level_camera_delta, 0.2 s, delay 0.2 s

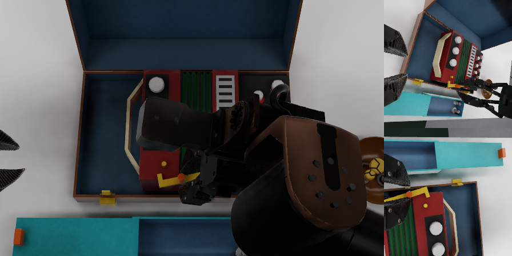R -16 766 216, -39 92 5, 10 -1 99, 19. L -242 707 228, 70 68 21, 29 0 -96, 29. Camera 861, -1 93 36, 100 1 0

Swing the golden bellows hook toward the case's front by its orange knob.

R499496497499500500501 L500500500500500500501
